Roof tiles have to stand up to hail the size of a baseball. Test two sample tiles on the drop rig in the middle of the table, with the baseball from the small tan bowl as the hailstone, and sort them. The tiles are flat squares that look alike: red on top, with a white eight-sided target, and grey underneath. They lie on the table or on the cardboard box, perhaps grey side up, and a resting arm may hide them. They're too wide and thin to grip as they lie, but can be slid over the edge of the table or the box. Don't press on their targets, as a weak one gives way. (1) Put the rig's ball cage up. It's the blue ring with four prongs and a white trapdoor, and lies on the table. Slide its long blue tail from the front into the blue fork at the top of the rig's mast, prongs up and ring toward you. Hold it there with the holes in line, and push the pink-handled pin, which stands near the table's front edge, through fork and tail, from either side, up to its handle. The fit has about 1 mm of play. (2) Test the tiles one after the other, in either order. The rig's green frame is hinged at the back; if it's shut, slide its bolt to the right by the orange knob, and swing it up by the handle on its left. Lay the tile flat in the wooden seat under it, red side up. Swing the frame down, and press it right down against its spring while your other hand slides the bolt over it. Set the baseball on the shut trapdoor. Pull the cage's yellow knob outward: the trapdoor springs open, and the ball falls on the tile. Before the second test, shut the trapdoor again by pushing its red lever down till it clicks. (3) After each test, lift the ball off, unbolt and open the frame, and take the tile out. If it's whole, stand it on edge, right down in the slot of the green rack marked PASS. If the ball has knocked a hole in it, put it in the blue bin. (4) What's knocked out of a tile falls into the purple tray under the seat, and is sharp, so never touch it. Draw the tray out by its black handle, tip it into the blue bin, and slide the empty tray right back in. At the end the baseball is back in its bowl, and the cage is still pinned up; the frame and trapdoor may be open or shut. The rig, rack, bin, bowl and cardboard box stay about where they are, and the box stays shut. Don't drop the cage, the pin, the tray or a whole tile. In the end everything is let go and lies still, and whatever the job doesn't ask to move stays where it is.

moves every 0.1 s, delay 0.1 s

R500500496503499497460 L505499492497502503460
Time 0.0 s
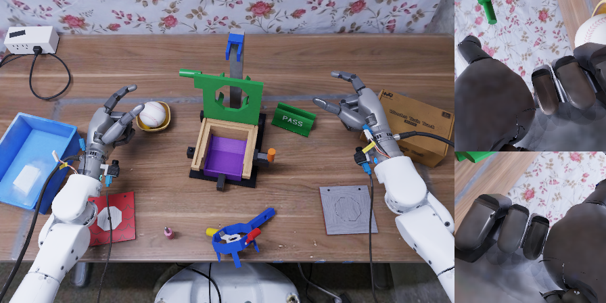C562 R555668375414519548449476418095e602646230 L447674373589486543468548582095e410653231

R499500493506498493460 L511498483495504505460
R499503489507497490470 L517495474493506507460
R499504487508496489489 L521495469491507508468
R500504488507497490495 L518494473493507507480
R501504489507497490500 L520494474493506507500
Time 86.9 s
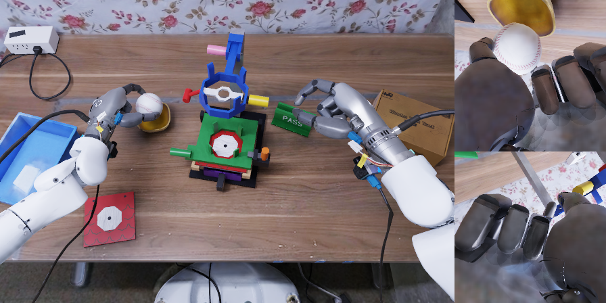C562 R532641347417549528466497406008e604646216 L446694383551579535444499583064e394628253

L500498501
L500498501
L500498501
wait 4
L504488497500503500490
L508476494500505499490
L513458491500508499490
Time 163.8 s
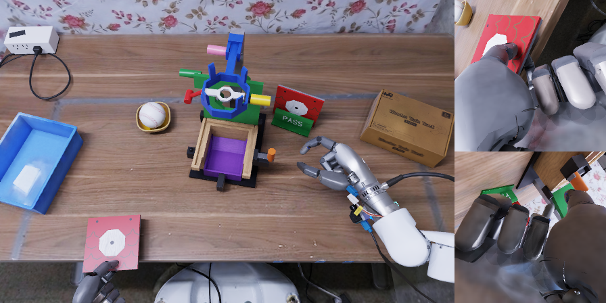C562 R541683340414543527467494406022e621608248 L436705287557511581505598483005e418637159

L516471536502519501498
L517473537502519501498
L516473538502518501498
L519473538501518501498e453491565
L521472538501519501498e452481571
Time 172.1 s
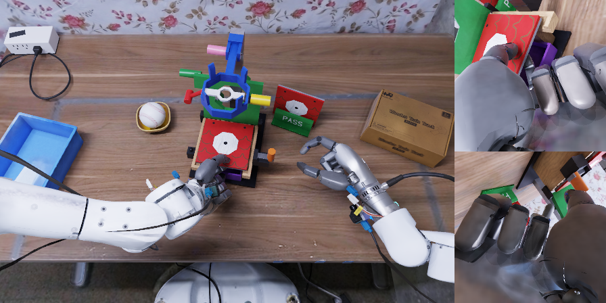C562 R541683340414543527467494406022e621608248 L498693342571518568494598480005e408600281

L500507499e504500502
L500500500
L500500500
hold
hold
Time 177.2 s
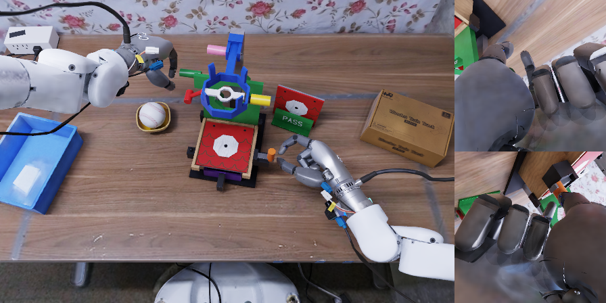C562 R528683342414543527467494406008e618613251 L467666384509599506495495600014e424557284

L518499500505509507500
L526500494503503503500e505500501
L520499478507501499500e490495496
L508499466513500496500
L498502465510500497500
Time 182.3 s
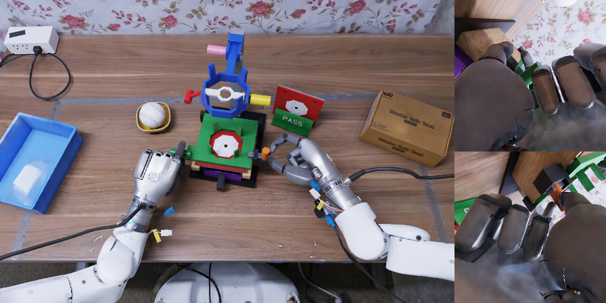C562 R523684343414544527467494406008e616615252 L470697351515560579499420560014e399638247

R498498500 L497506498
R498498500 L497506498
R498498500 L497506498
R498499500 L497506498
L497506498
L497506498
R506499499 L497497498497499501500
R513499498 L497488498496499501500
R526496504 L490485499
R536496512 L487485502e486492488
R535495515 L486489503e488496487
R532492518 L483493506497499497500
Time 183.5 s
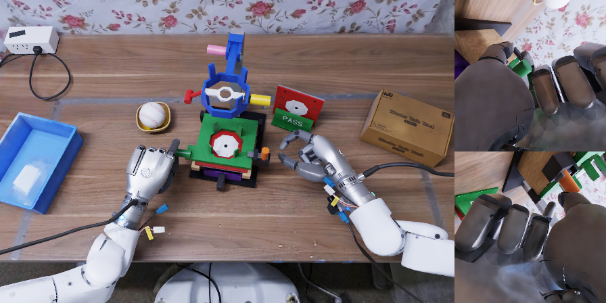C562 R531681345413543526468493405008e618612250 L466694351514563576500423564014e394634246

R532490520 L481496508495498495500
R535489523 L480494510495497494500
R535488524 L485493512495497493500
R534488523 L488494513494497491500e495498493
R534488523 L490493514494497491500e496500493
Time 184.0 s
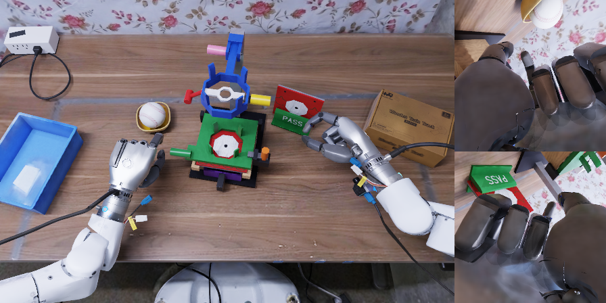C562 R544676354413543525469493405008e620609249 L457694354517569570490431571014e390630243

R535488522 L488495514493496491500
R535488522 L488495515493496491500
R535488522 L490494515493496491500
R523493514 L487493518492495490500
R510498506 L485493521490495488500
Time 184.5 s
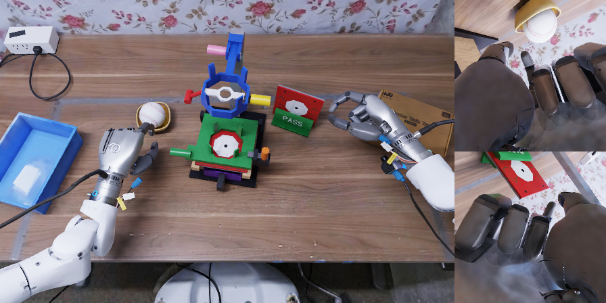C562 R559670363414543526468493406008e620607250 L452694360524576560474445580014e389629242

L484491524490495488500
R502502500 L482491525491495488500
R502501500 L483492524491494487500
Re499496504 L484494522491494488500
Re499496504 L491493516494497493500
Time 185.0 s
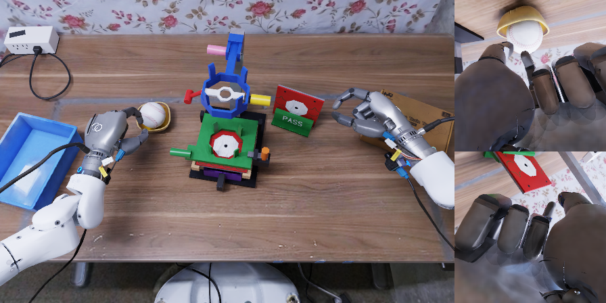C562 R560670364414543527468494406008e620606250 L444694370537580547456471585014e388626245

L493493514495498494500
L494496513495497493500
L493496513495497494500
L495496511496498495500
L496495510497498495500
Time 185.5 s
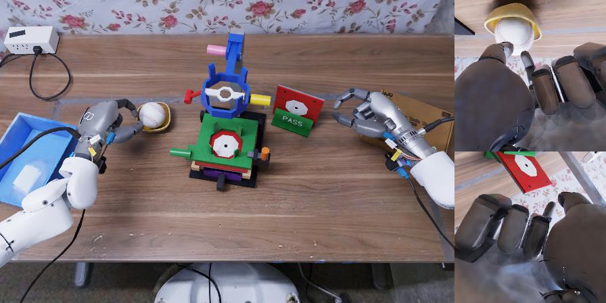C562 R560670364414543527468494406008e620605251 L441694375544580540449486585014e388625248

L496496509496498494500
L497497509496498494500
L496497510496497494500
L497497508497498496500
L498496505
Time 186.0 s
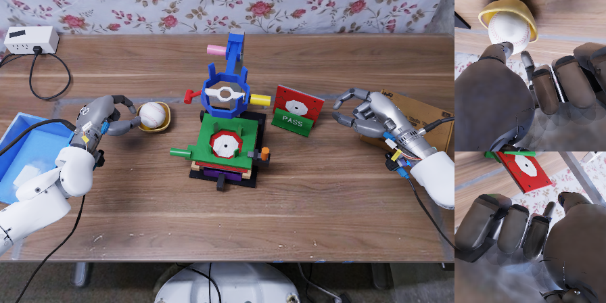C562 R560670364414543527467494406008e620605251 L439695378551579535445499583014e389625250

L499495503
L501496502
L501496501
L501497501
hold
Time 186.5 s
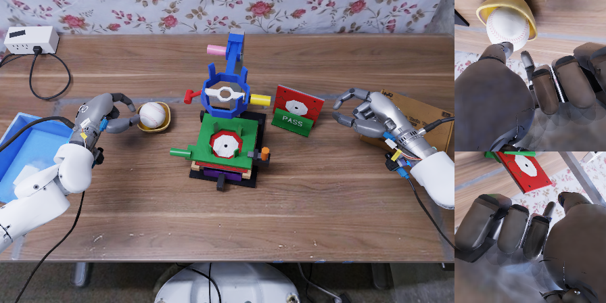C562 R560670364414543527467494406008e620605251 L439694379551578535444499583014e389624250

hold
hold
L499500500500500500540
L500500500500500500540
L500500500500500500540
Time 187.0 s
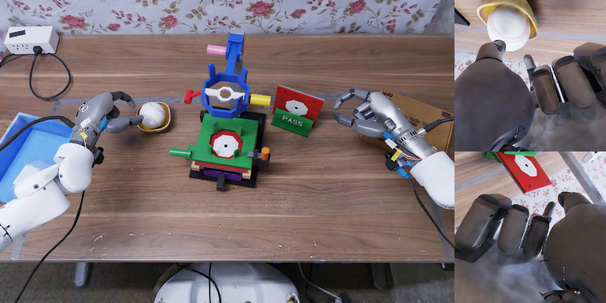C562 R560670364414543527467494406008e620605251 L439694379551578535444499583042e389624250

L500500500500500500536
L500500500500500500525
L500500500500500500509
hold
hold
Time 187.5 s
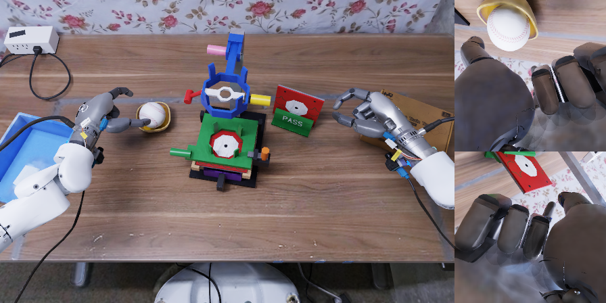C562 R560670364414543527467494406008e620605251 L439694379551578535444499583086e390625250

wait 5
L503505502
L507510504
L510515504
L510516504
L508514504
L505509502
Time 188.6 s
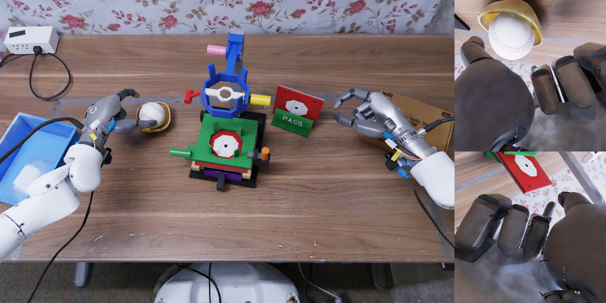C562 R560670364414543527467494406008e620605251 L442699381551578535444499583086e393628253

L504507502
L504507502
L505508502
L505507502
L504507502
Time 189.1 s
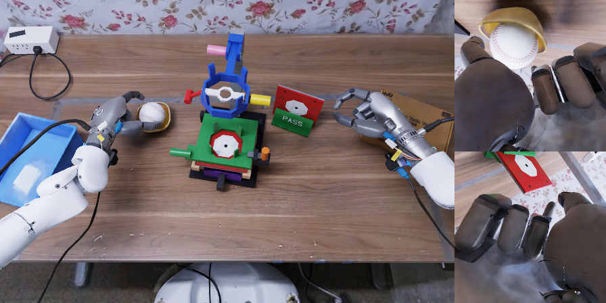C562 R560670364414543527467494406008e620605251 L444702382551578535444499583086e396630254

L505506502
L503505501
L502502500
hold
hold
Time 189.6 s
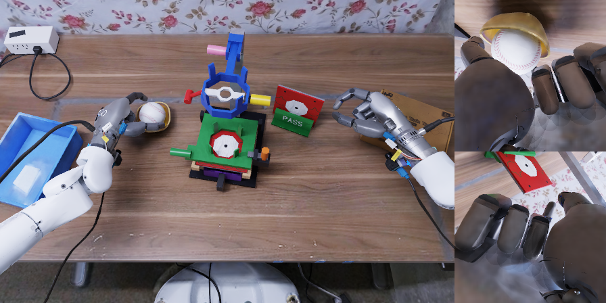C562 R560670364414543527467494406008e620605251 L446704383551578535444499583086e398631255

hold
L500501500500500500463
L500501500500500500463
L500500500500500500486
L500500500500500500489
L500500500500500500489
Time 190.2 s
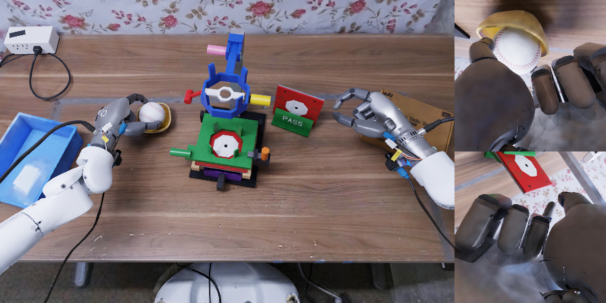C562 R560670364414543527467494406008e620605251 L446704383551578535444499583064e398631255

L500500500500500500489
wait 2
L500493500
L500485500
L501471501
L502460502
L507448499502505499490
L511442494502509499490
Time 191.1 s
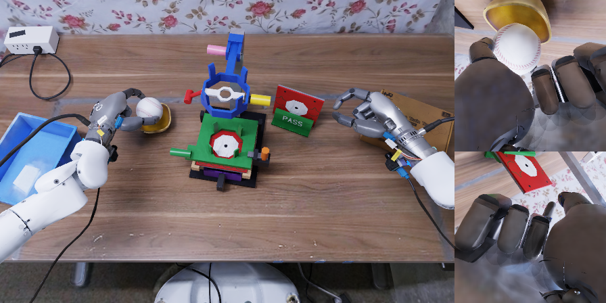C562 R560670364414543527467494406008e620605251 L446695382551579533445500584064e393626254

L514439491501510499490
L517439489501510499490e479467495
L519440487502510499490e482467494
L520442485502510499490
L522445482501510499490
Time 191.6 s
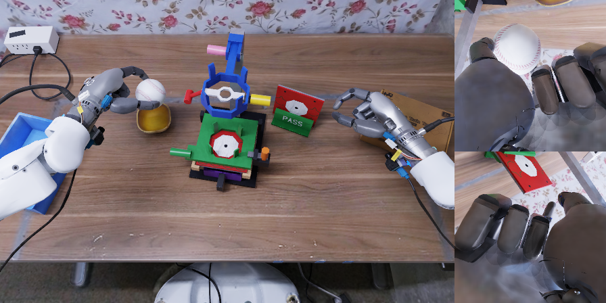C562 R560670364414543527467494406008e620605251 L453669376557578525459501591064e383612250

L522444482501510499490
L522442483502510499490
L522443483502509499490
L524445482502510499490
L525446482502510500490
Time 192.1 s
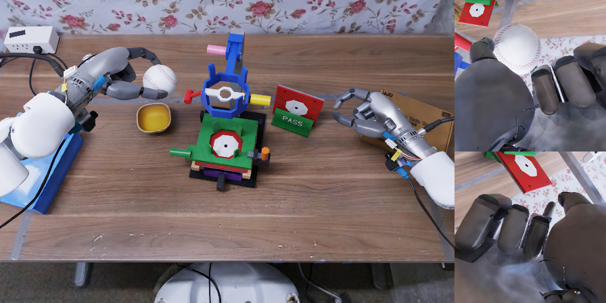C562 R560670364414543527467494406008e620605251 L463645366562577514475502597064e378602247

L527447482502510500490
L530448481502510499490
L535453482502511499490
L539458483502512499490
L540470488502511499490
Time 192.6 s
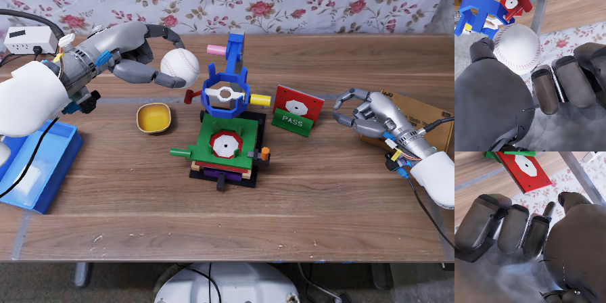C562 R560670364414543527467494406008e620605251 L478623356564577503493502600064e378596248

L535481493502509499490
L527490495501507500490
L521493497500505500490
L514494499501504500490
L508501500
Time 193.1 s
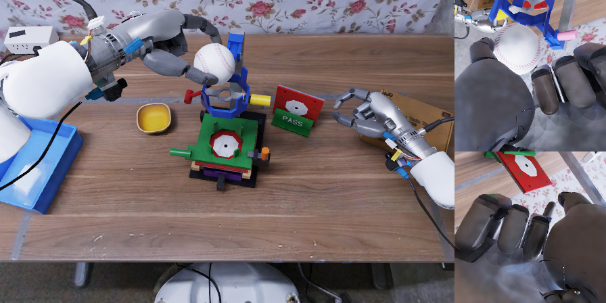C562 R560670364414543527467494406008e620605251 L493617352564576496506500600064e382596256

L505506501500502499490
L505508500
L504508500
L503507500500501500490
L504506500
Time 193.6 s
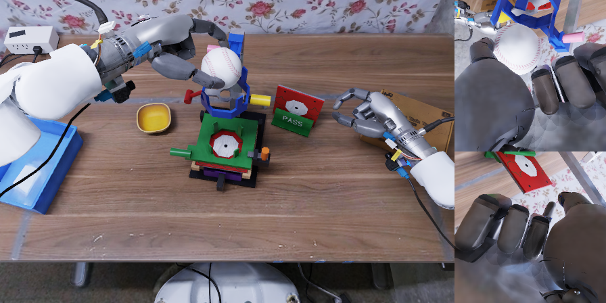C562 R560670364414543527467494406008e620605251 L495620352565576494509500600064e383598257

L503506500500502500490
L503505500
L501502501
hold
hold
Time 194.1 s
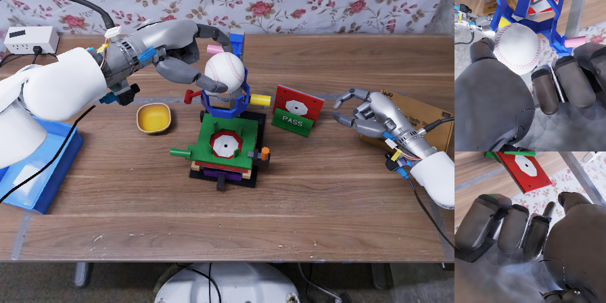C562 R560670364414543527467494406008e620605251 L496622352564576492511501599064e384599258

hold
L500505501
L500510502
L500509501
L500509500
L500507501
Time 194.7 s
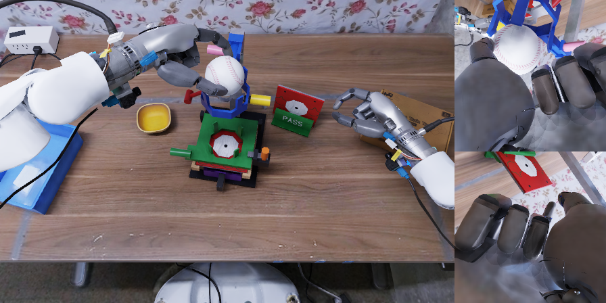C562 R560670364414543527467494406008e620605251 L496625353564576493511500599064e384600258

L500508501
L500508500
L500508500
L500509500
L500506500
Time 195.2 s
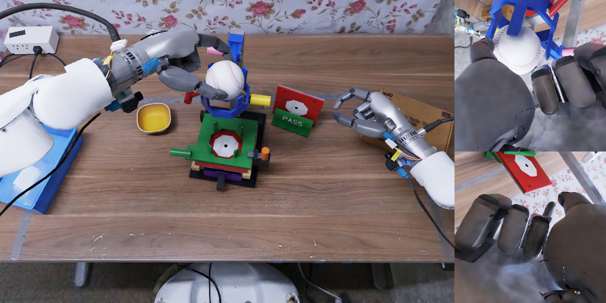C562 R560670364414543527467494406008e620605251 L496628353564576493511500599064e384601258

L500503500
hold
hold
hold
R491493497502499501531 L501500500501500500523
R482485493504499502531 L501500500501500500523
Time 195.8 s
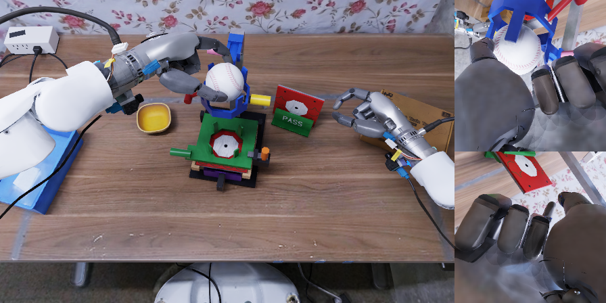C562 R560669364414543527467494406015e620605251 L496629353564576493511500599066e384602258

R474479490506497502517 L497496500500500500515
R473478490506497502500 L494493501
R473477490506498502500 L492490502
R468471487507497503500 L484480505
R463466485508496503500 L476472507
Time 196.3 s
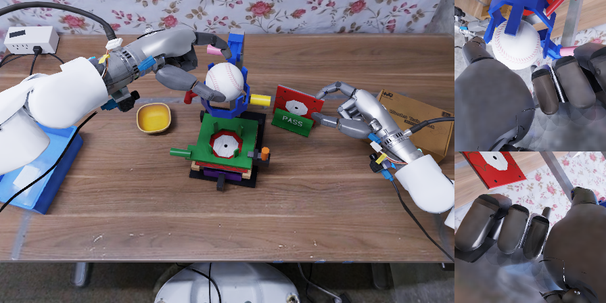C562 R547659359411537528471502404038e621604250 L494627353565576492512500599082e383601257

R466467486508496503500 L472488508500500498500
R472471487507497503500 L475510504499500496500
R476475488506498502500 L476530500496500496500
R476476487505498501500 L479535501496500496500
R476476487505498501500 L480537503496500496500
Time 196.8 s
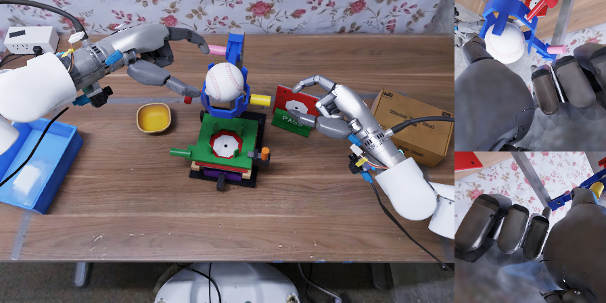C562 R532646353409530527476513404038e621603250 L484627354568572490513501599082e381600253

R477477488506498501500e500493504 L481540503496500496500
R479487494504499501500e497496509 L483540504497500497500
R480498499 L484540504497500497500
R481503501 L485539505497500496500
R483504501 L484541505497500496500
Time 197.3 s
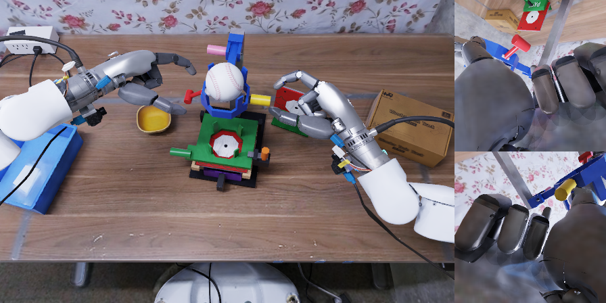C562 R522639350408527527477518404038e621601252 L476644356573567486515504599082e382607252

R484504501 L484541504497500497500
R486504501 L485538504497499497500
R490503500 L490526503
R496501500 L492522502498499499500
L493518502
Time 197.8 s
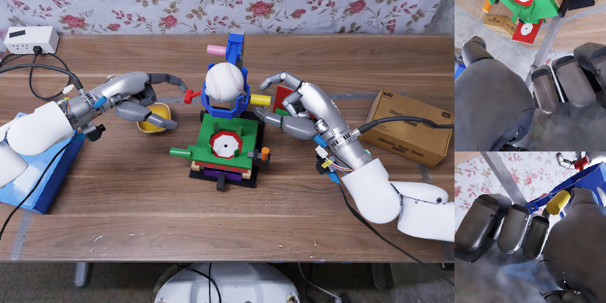C562 R515641350408527527478518404038e618603256 L471659357577562484515507599082e387614254

L492520501498500499500
L493518500
L494514501499500499500
L496511501
L497511500499500499500
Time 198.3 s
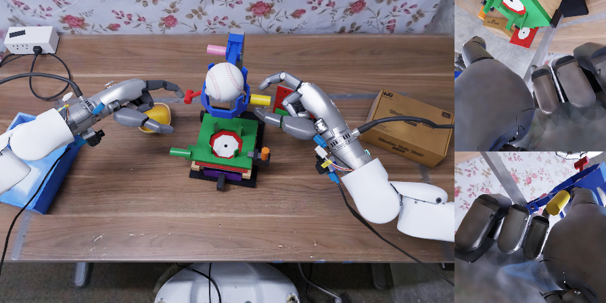C562 R515641350408527527478518404038e618603256 L468665358578560483516508598082e390618256

L497510499
L496511500e503500504
L496510500e503499504
L497506500
L499502500
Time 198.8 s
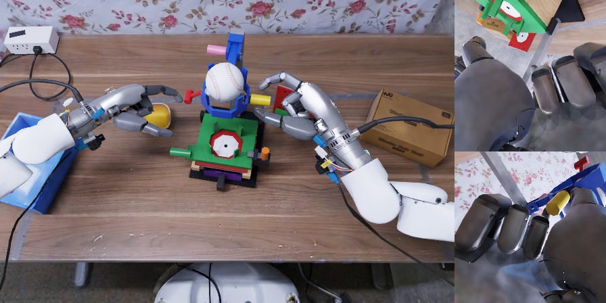C562 R515641350408527527478518404038e618603256 L467669358578559482516509598082e392619258

hold
hold
R500500500500500500461
R500500500500500500461
R500500500500499500487
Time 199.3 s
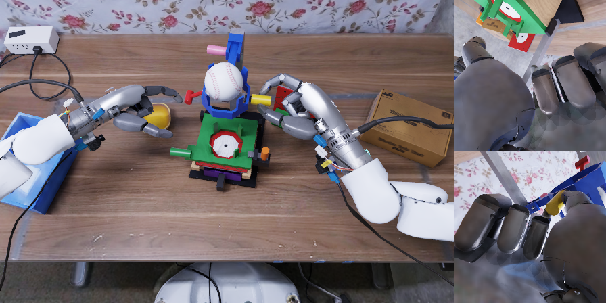C562 R515641351408527527477518404016e618603256 L467670358578559482516509598082e392619258

R500501499500499500487
R499501499500500500487
R499500499
hold
R502500499
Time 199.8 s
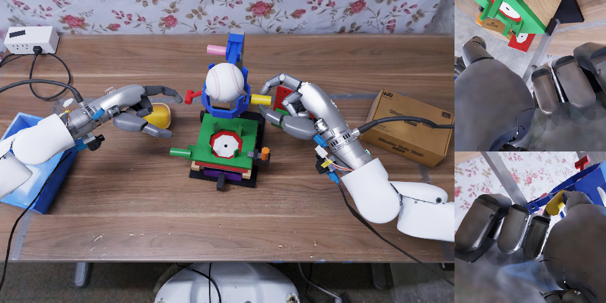C562 R515641351408527527477518404016e618603256 L467670358578559482516509598082e392619258

R505500499
R507500499
R508501499
R505501499
R503500499
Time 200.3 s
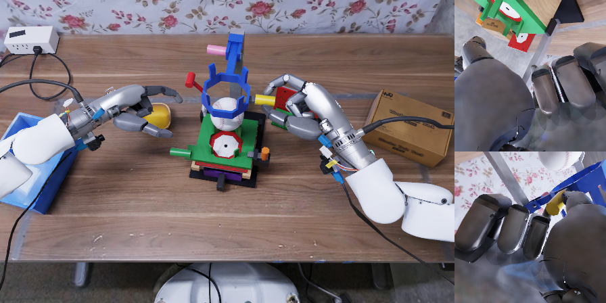C562 R517641350408527527478518404016e619603255 L467670358578559482516509598082e392619258

R501500499
hold
hold
hold
R500501500500499500527 L510502499499500500505
R500501500500499500527 L521504497499500500505
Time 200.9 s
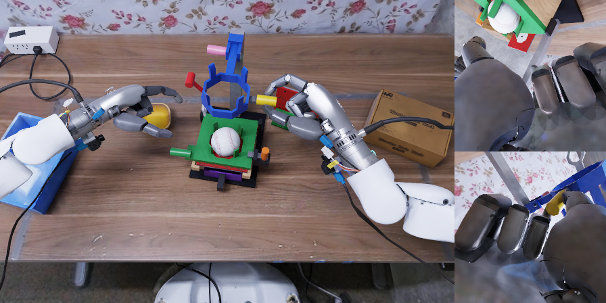C562 R518641350408527527478518404017e619603254 L467670358578559482516509598083e392619258

R505499499500500500520 L532505493
R511497500 L538506491
R513497500 L535507491
R517501499 L534508491499500500500
R521505498498501499500 L535509491
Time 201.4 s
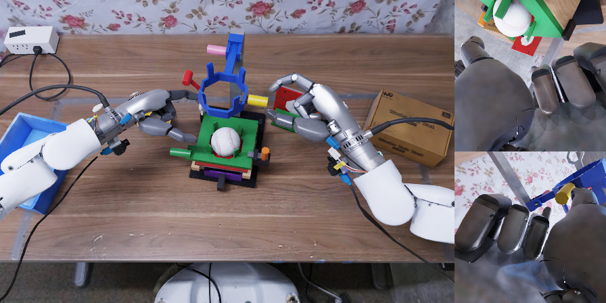C562 R521640349407527526478518404037e620602252 L481672356578560482515509598086e393620258

R522509499497501499500 L534508490
R516519498496502499500 L520505493
R511530498495503498500 L506502497e500497502
R510537496493503498500 Le498496501
R509537495493503498500
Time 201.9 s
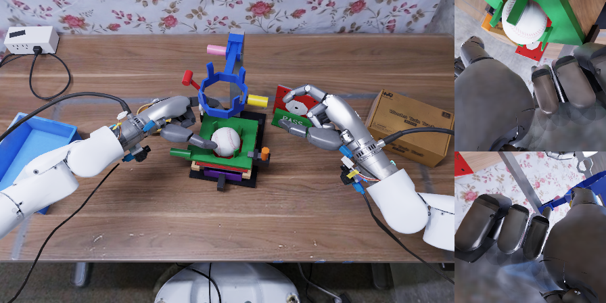C562 R528649347409531527476513404037e622602249 L491675354578560482515510598086e394622259

R510537495493503498500
R510537494493503498500
R511537494493503498500
R510536493494503498500
R510533494494503498500
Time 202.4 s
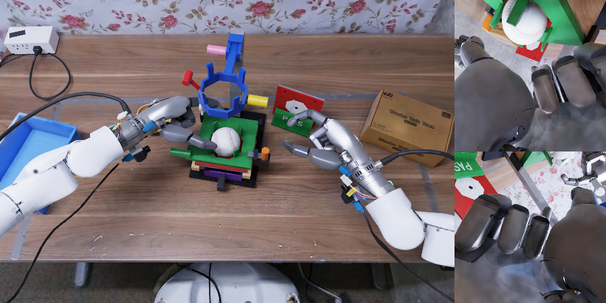C562 R533666344411537527472503404037e621605249 L491675354578560482515510598086e394621259

R506523496496502499500
R506518497497501499500
R505517497497501499500
R506517497497502499500
R504514498497501499500
